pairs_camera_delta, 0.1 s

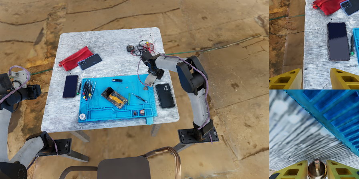R 153 -98 1058, 25 16 95, -81 -50 30, 23. L -505 -5 785, -5 -25 97, 100 -7 3, 35. Camera 896, -1 -48 -88

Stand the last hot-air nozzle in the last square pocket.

R: position x=+0 y=-1 z=-3 rotation rx=-0.1 ry=+0.0 rz=+0.0 grip=-6 | L: position x=+0 y=+0 z=+0 rotation rx=+0.1 ry=+0.0 rz=+0.0 grip=+1
